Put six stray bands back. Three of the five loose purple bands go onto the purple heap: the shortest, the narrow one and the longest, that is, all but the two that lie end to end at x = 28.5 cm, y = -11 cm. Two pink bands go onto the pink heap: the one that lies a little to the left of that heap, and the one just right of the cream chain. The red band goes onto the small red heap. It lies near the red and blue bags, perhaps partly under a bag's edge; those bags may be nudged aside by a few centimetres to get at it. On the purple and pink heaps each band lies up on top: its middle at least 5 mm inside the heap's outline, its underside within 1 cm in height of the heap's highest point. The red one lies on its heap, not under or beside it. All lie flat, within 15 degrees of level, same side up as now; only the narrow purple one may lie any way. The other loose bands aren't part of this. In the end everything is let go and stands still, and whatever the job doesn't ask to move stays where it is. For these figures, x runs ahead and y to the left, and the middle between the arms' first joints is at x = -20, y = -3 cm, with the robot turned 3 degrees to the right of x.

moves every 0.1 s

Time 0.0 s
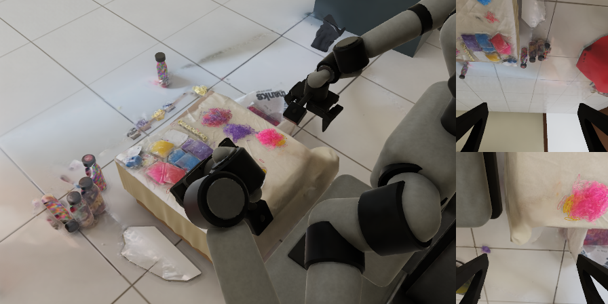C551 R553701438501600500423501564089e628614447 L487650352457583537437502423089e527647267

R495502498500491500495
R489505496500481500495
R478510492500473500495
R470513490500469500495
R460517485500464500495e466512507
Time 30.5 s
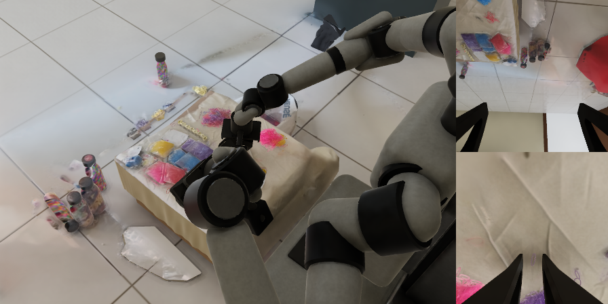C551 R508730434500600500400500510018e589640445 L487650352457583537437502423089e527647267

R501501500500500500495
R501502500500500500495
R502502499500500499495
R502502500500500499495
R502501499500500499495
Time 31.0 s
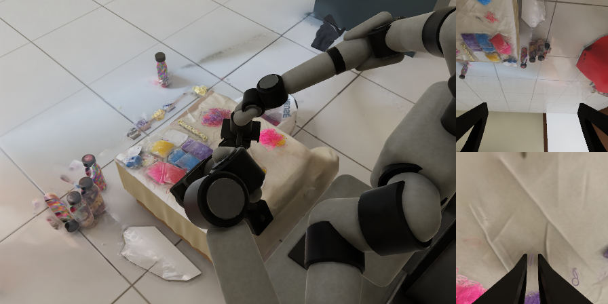C551 R508730434499600500400499510009e589640445 L487650352457583537437502423089e527647267

R502501500500500500495
R502501500500500499495
R502501499500500499495
R502501499
R502501500
hold
R502495500500502499508
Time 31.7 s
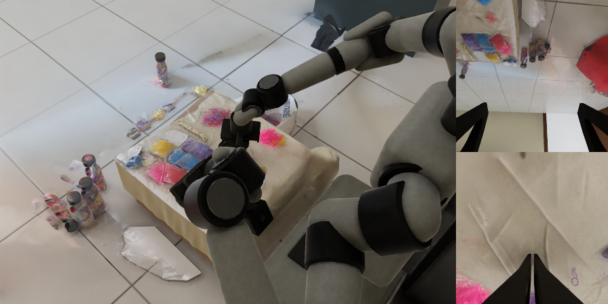C551 R508730434500600500401500510002e589640446 L487650352457583537437502423089e527647267

R502490500500504499500
R499479506500507501500
R495469512500508502500
R492473530501509502500
R490481544501510503500
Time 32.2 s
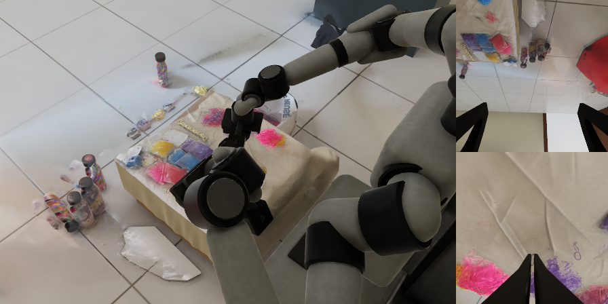C551 R509723440502600500402501522003e591637447 L487650352457583537437502423089e527647267

R494493541501510502500
R496499530500509502500
R494501514499507502500
R493503507499506502500
R491501501499503503500
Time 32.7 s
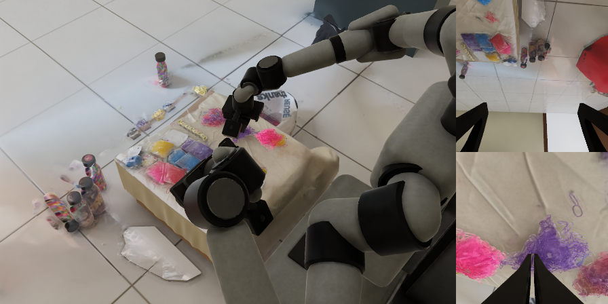C551 R510725451503600501406503534003e591638447 L487650352457583537437502423089e527647267

R490498501500501503500
R491496502500501503500
R491494502500500503500
R491494502500500503500
R491493503501501503500
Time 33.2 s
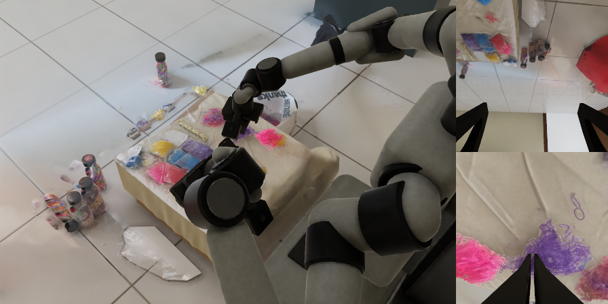C551 R510726450503600500406503535003e591638447 L487650352457583537437502423089e527647267

R491493503501501503500
R492494502500500503500
R495496501
R498498500
hold
